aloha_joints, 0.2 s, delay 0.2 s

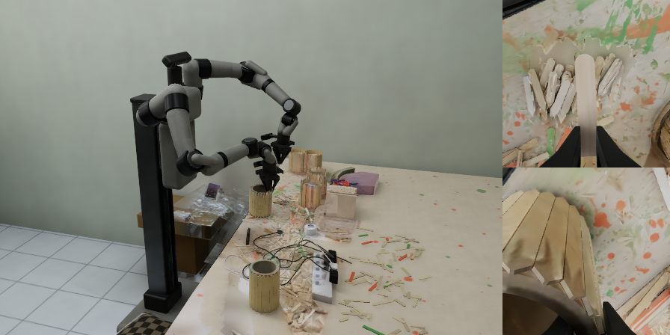R joints -29 25 -59 -115 -56 20 -93, 378 45 104, 1 4 -100, 69 72 4, 16. L joints -79 45 -86 -83 -60 -69 -27, 371 219 176, -13 5 -99, 31 95 1, 9. Camera 909 -1657 857, -32 88 -34, 94 34 0
[-1.385, 0.793, -1.501, -1.440, -1.052, -1.213, -0.476, 0.10, -0.513, 0.439, -1.035, -2.010, -0.979, 0.350, -1.629, 0.17]

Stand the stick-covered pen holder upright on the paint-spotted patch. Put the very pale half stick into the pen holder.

[-1.404, 0.781, -1.529, -1.430, -1.055, -1.202, -0.452, 0.03, -0.561, 0.446, -1.064, -1.980, -0.934, 0.382, -1.578, 0.33]
